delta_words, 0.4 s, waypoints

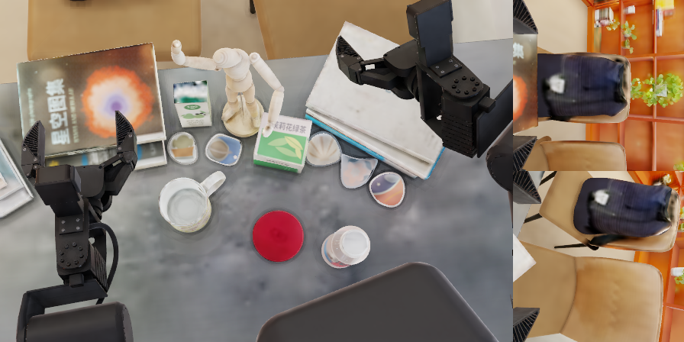R 171 881 389, -35 58 73, 90 1 43, 108. L -257 895 257, -14 29 95, 99 2 14, 108. Camera 1089, 0 98 18, 100 0 0

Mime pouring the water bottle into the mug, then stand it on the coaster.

L right 31 up 9 near 20 cw 6
